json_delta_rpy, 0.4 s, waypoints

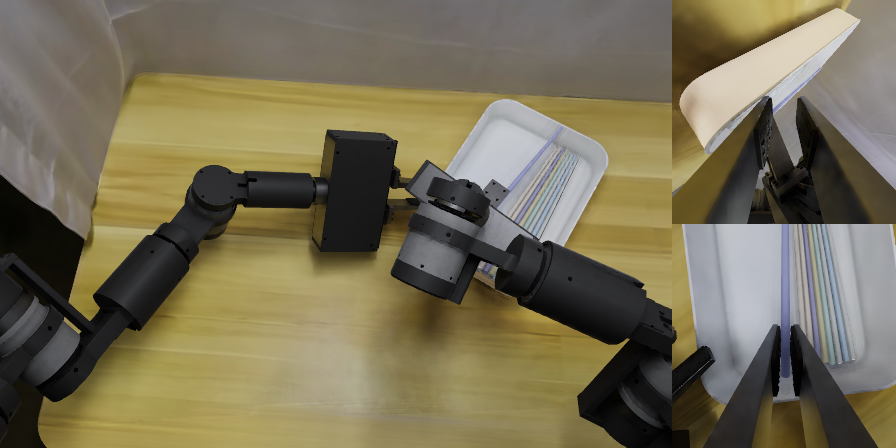R 471 -157 58, 34 -25 -91, -60 -80 0, 7. L 511 -91 63, 20 -93 -31, 70 -9 71, 19. Camera 91 14 857, 42 3 -91, 7 -100 0

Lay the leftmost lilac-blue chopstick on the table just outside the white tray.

{"right": {"position": {"x": -0.2, "y": -0.2, "z": 19.5}, "rotation": {"roll": 0.1, "pitch": -0.1, "yaw": 0.3}, "grip": 0.04}, "left": {"rotation": {"roll": 0.5, "pitch": 0.3, "yaw": -0.1}, "grip": 0.21}}
